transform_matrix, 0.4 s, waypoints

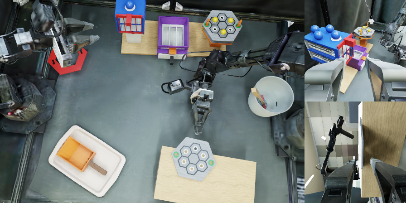R -52 -109 101, -99 13 -1, 1 0 -100, 21. L 151 214 270, 49 -83 -27, -86 -51 0, 29. Camera -225 24 916, 29 2 -96, 10 -99 1
right matrix: 0.132 0.007 -0.991 -0.052 0.991 0.002 0.132 -0.109 0.003 -1.000 -0.006 0.101; gripper: 0.021
left matrix: 0.138 -0.862 0.487 0.151 -0.233 -0.506 -0.830 0.214 0.963 0.001 -0.270 0.270; gripper: 0.029

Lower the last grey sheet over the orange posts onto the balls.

right matrix: 0.119 0.008 -0.993 -0.083 0.993 0.004 0.119 -0.109 0.005 -1.000 -0.007 0.102; gripper: 0.022
left matrix: 0.137 -0.863 0.487 0.151 -0.232 -0.506 -0.831 0.214 0.963 0.001 -0.270 0.270; gripper: 0.030
